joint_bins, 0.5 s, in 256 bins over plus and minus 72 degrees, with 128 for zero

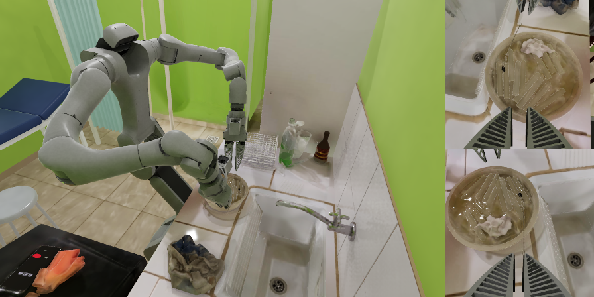R joints -45 -67 -40 -110 11 -40 78, 475 -217 105, 4 42 -91, 99 -13 -1, 12. L joints 14 49 75 -122 -61 70 -20, 440 -1 107, 9 -42 -90, -98 -22 0, 20. Camera 684 -806 777, -28 78 -56, 94 34 0

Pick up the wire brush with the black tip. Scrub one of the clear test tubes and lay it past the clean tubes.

141 126 112 131 133 133 124 27 120 124 139 132 126 123 128 44
